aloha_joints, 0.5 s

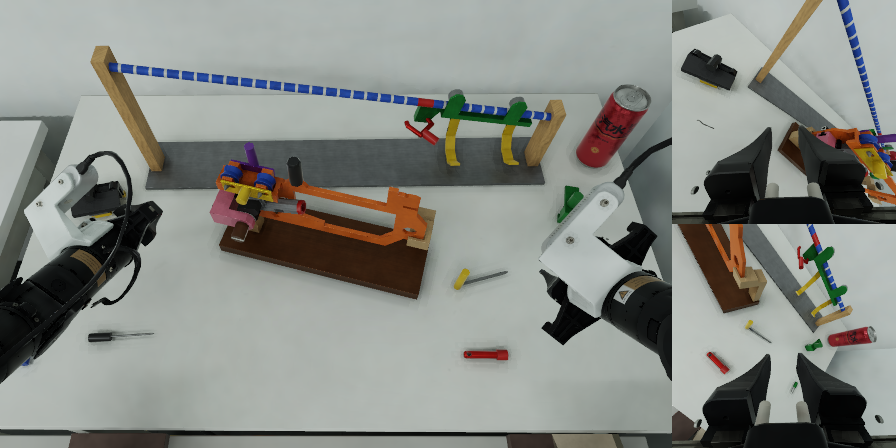R joints 5 52 -32 6 34 -52, 246 -260 175, 66 10 -74, 62 -63 47, 30. L joints 0 74 -24 42 -16 -83, 334 265 134, 83 -15 -54, 26 -76 60, 31. Camera -4 -7 705, 50 2 -87, 1 -100 -1
[0.000, 1.285, -0.417, 0.731, -0.287, -1.450, 0.35, 0.091, 0.905, -0.567, 0.104, 0.592, -0.912, 0.34]

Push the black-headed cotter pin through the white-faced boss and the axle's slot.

[0.181, 1.358, -0.553, 0.398, 0.223, -1.313, 0.36, 0.091, 0.905, -0.567, 0.104, 0.592, -0.912, 0.35]
